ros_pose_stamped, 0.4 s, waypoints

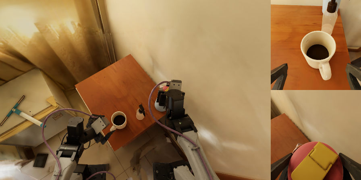R 370 -202 227, 82 -10 -56, -12 -99 0, 68. L 230 108 131, 49 -65 -58, -80 -60 0, 90. Camera 78 -18 927, 39 -2 -92, -3 -100 2
right_pose: {position: {x: 0.3700, y: -0.2021, z: 0.2272}, orientation: {x: 0.881, y: -0.055, z: 0.469, w: 0.029}}
right_gripper: {position: 0.0680}
left_pose: {position: {x: 0.2298, y: 0.1080, z: 0.1311}, orientation: {x: 0.794, y: -0.398, z: 0.412, w: 0.205}}
left_gripper: {position: 0.0896}

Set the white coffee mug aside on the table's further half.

right_pose: {position: {x: 0.3784, y: -0.2000, z: 0.2953}, orientation: {x: 0.851, y: -0.050, z: 0.522, w: 0.017}}
right_gripper: {position: 0.0271}
left_pose: {position: {x: 0.2473, y: 0.0782, z: 0.0927}, orientation: {x: 0.795, y: -0.399, z: 0.409, w: 0.205}}
